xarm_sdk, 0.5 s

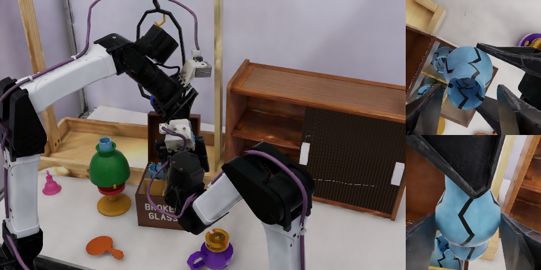R 327 24 227, 95 26 15, 24 -96 13, 59. L 335 36 285, 34 -56 -76, -79 -60 8, 50. Camera -545 -301 884, 79 26 -55, 31 -95 0
right.set_servo_cartesian([327.1, 23.6, 226.7, 40.7, -78.6, 154.0])
right.set_gripper_position(582)
left.set_servo_cartesian([335.0, 35.8, 285.1, 173.7, -40.5, -48.8])
left.set_gripper_position(492)

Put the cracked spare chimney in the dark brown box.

right.set_servo_cartesian([327.2, 23.6, 226.5, 40.9, -78.6, 153.8])
right.set_gripper_position(432)
left.set_servo_cartesian([339.0, 33.1, 278.7, 173.3, -40.8, -48.3])
left.set_gripper_position(452)
